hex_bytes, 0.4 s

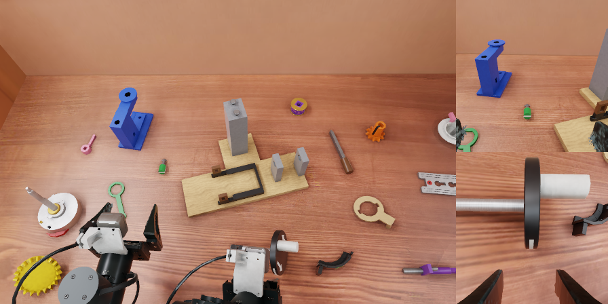R 35 654 73, 39 78 49, 92 -35 -18, 37. L -230 579 201, 6 14 99, 100 0 -6, 92. Camera 754, -5 87 49, 100 6 0

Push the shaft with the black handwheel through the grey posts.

7FF7F991181D7F980997D800800800800800800000
